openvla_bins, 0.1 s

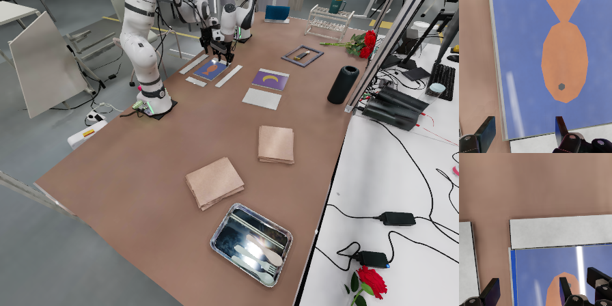R -136 -723 1398, 13 63 76, 83 36 -44, 67. L -44 -647 1383, -15 47 87, -79 -58 18, 67. Camera 767, -1 -59 -80

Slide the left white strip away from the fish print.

130 128 133 127 128 128 194 130 127 134 128 127 127 194
